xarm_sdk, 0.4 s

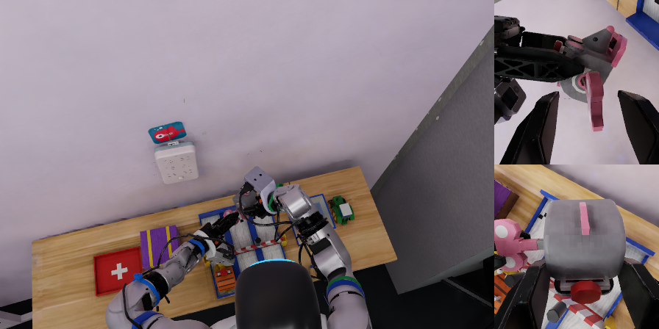R 353 12 144, 23 53 -82, 70 -68 -24, 50. L 320 68 152, 68 -70 -23, 15 44 -89, 47. Camera -32 31 1159, 44 -1 -90, -5 -100 -1
right.set_servo_cartesian([352.7, 12.3, 144.4, -163.6, -31.6, 37.1])
right.set_gripper_position(533)
left.set_servo_cartesian([320.5, 68.3, 151.6, -104.6, 23.6, -141.6])
left.set_gripper_position(501)

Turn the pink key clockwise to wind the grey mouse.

right.set_servo_cartesian([352.6, 12.3, 144.4, -163.6, -31.6, 37.1])
right.set_gripper_position(85)
left.set_servo_cartesian([322.5, 69.3, 153.2, -104.6, -27.7, -127.8])
left.set_gripper_position(637)
